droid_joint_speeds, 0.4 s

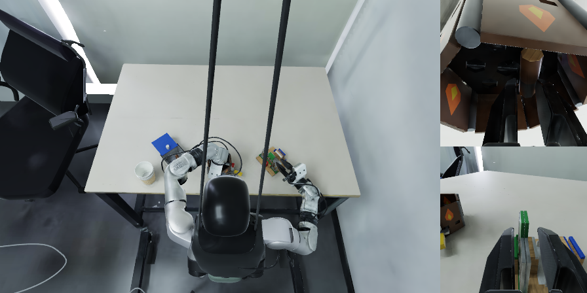R joints -5 -37 -12 13 40 -5 53, 315 -225 93, 81 59 -2, 59 -81 -1, 18. L joints -94 28 -86 30 36 -44 -61, 350 37 44, 37 6 -93, 17 97 14, 14. Camera -163 33 1019, 51 -1 -86, 1 -100 2

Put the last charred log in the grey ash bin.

[0.00, 0.00, 0.00, 0.00, 0.00, 0.00, 0.00, 0.78, -0.22, 0.14, 0.09, -0.12, -0.32, -0.13, -0.27, 0.89]
